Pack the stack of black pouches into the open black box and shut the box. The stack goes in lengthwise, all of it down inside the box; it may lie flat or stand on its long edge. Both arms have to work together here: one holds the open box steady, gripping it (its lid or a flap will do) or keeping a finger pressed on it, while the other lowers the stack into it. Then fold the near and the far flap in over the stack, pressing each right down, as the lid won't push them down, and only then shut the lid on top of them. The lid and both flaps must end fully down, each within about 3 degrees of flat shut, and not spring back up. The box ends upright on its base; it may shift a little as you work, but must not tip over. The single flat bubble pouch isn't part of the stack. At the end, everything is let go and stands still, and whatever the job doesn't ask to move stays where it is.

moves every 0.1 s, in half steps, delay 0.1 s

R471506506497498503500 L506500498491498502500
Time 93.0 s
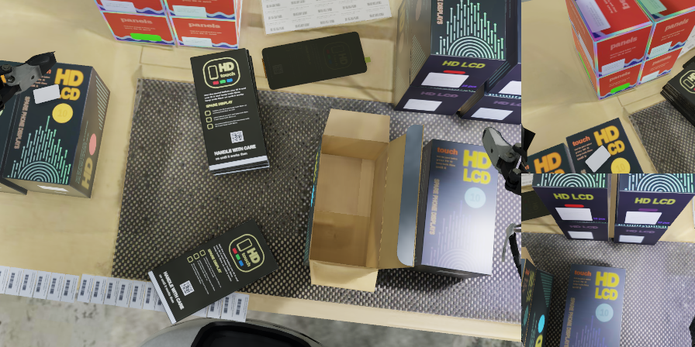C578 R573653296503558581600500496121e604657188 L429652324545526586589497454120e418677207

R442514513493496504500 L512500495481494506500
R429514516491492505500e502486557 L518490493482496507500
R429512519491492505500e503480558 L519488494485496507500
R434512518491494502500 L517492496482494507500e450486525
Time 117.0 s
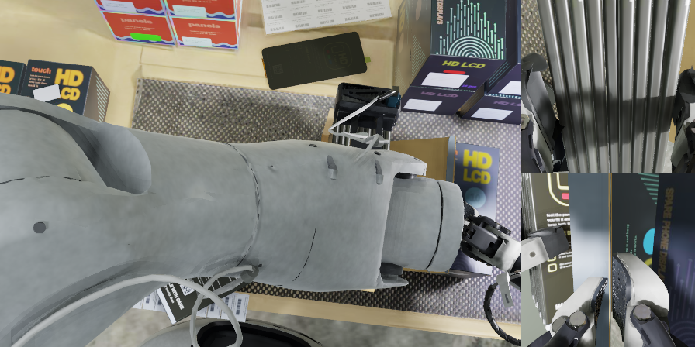C578 R554688279436553556561579494002e602658165 L527689286504595530599500489078e467575258

L500506500
hold
hold
L498520501
L498536501
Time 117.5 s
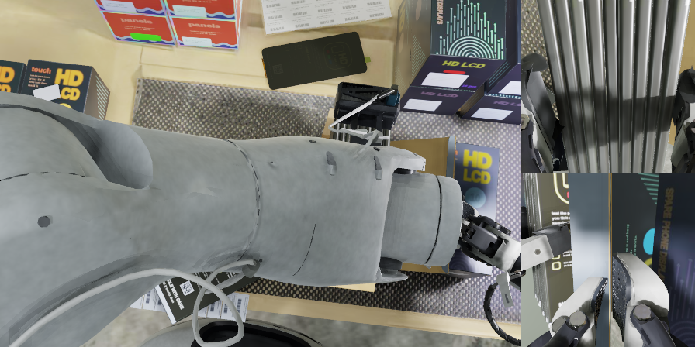C578 R554688279436553556561579494002e602658165 L527692286504595530599499489078e468577258

L497532500
L499526498
L501522502
L499524498e496526514
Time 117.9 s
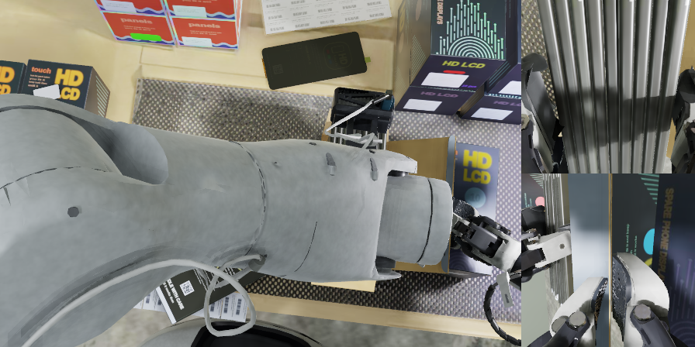C578 R554688279436553556561579494002e602658165 L527696286504595530599499489078e468580259

L500520500e495526515
L500516497
L502514499
L502516499
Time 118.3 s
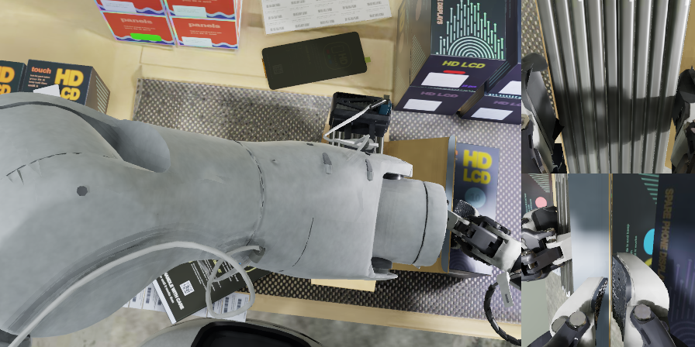C578 R554688279436553556561579494002e602658165 L527699286504595530599499489078e468584261

L499518498
L499510498
L499504498
Le495508507
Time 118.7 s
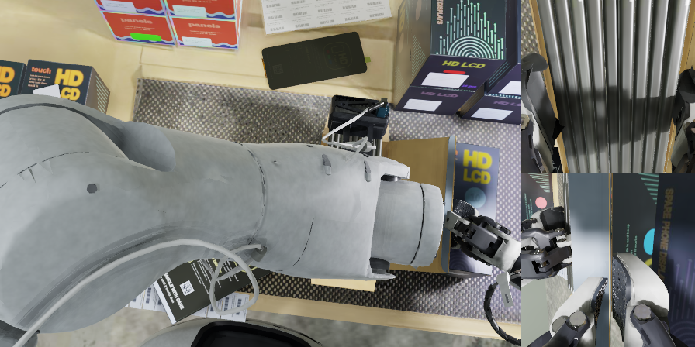C578 R554688279436553556561579494002e602658165 L527701286504595530599499489078e468585262

Le495508507
hold
hold
hold
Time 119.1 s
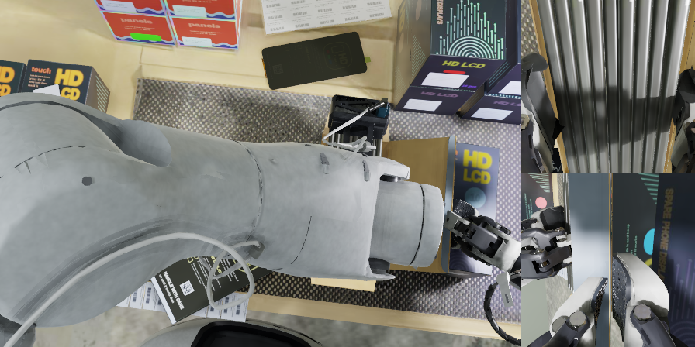C578 R554688279436553556561579494002e602658165 L527701286504595530599499489078e468586262

L502498499500500500514
L502494499500500500510
L500460503500500500508
L504426505
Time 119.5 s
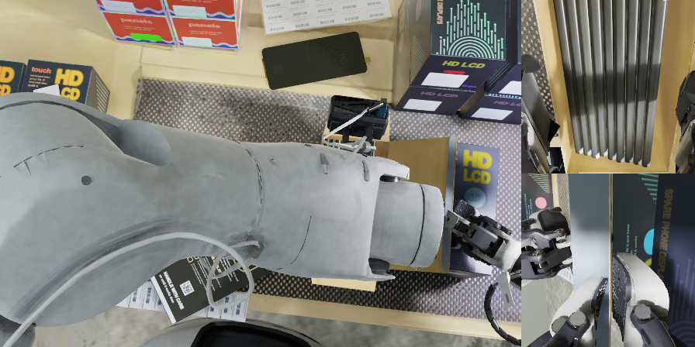C578 R554688279436553556561579494002e602658165 L527699285503596529599500489086e467583262

L504424520509512498500
L505444527513524497500
L501456531513528497500
L500456537515528495500
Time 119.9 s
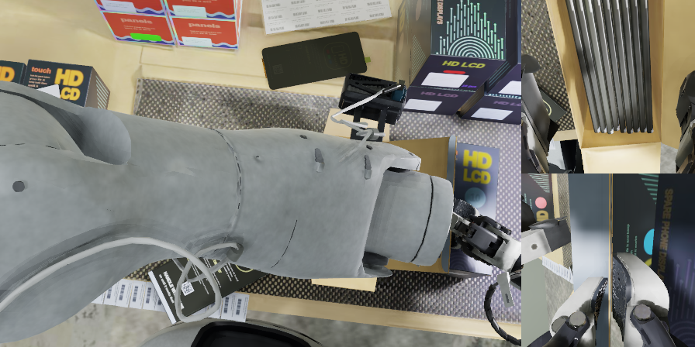C578 R554688279436553556561579494002e602658165 L528687290510593534597499475086e463575260

L499458538515528495500
L499460538515530495500
L499458538515528495500
L497458539515528495500
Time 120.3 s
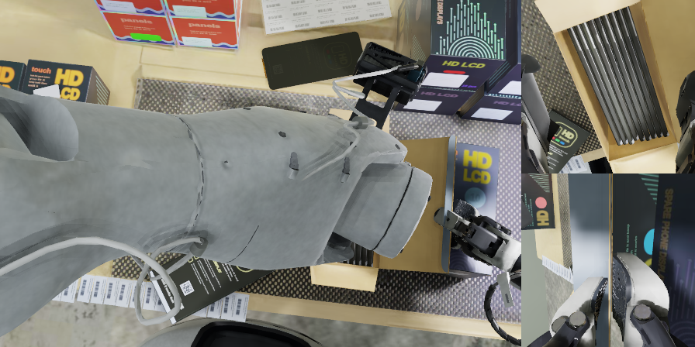C578 R554688279436553556561579494002e602658165 L529679297522589540589499455086e459570259

L497474524509516498500e474490507
L495490510e482502510
hold
hold
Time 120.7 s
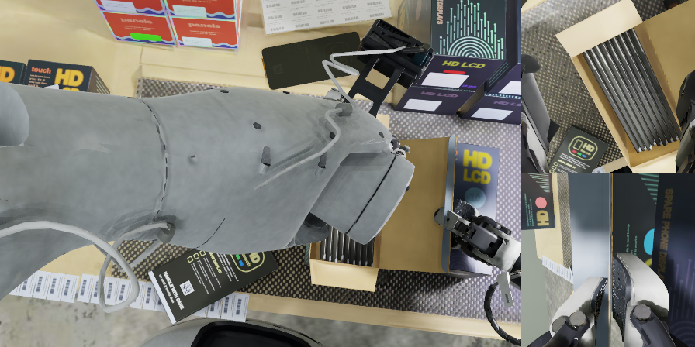C578 R554688279436553556561579494002e602658165 L529676301525587542586500448086e456568259

hold
hold
L506510522502516499460
L510520545503532497460
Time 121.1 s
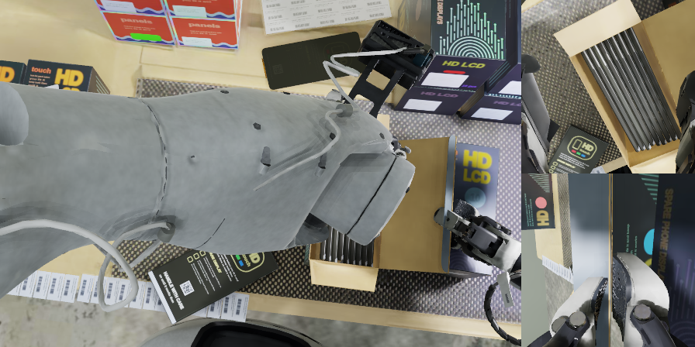C578 R554688279436553556561579494002e602658165 L530676301529587541582499443075e455569260

L504524560503534497460
L506524561502534499460
L507526560502534499460e488544529
L507526563503534497470e488550532
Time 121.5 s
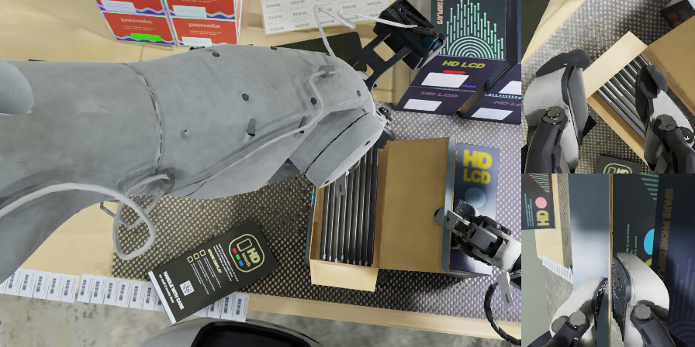C578 R554688279436553556561579494002e602658165 L532681312540586533564500423012e455575264

L509528559502534496488
L507526560503534497500
L503546540503520500500
L499566520
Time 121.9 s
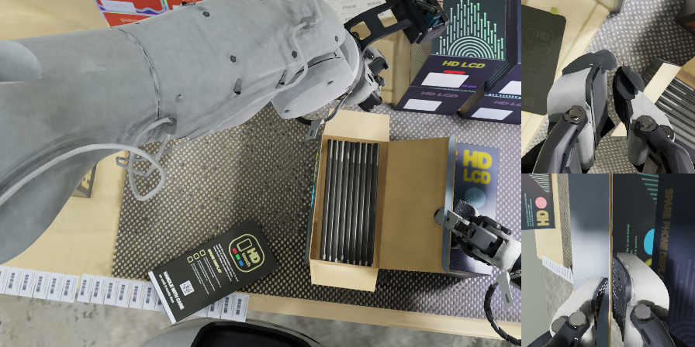C578 R554688279436553556561579494002e602658165 L534689323548584525546500411000e454586269

L500554500e497546515
L500548497e493544514
L503550497
L500526479
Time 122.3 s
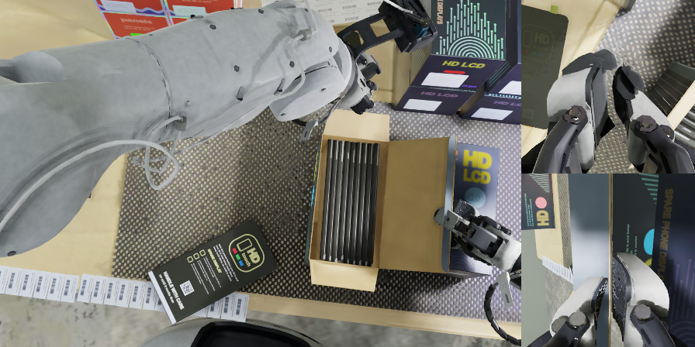C578 R554688279436553556561579494002e602658165 L534698323548584524546500411000e454591270

L497490466
L498466462
L500464463
L497470460e476468500
